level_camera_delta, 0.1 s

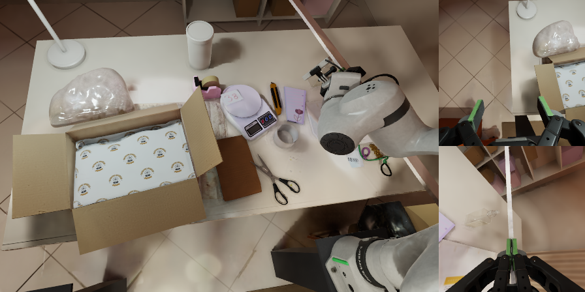R 428 573 499, 40 33 86, 45 -88 13, 5. L -587 397 152, -8 87 48, 99 0 17, 91. Camera 809, 7 92 39, 100 -8 0

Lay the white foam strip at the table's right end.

R534498510496501502495
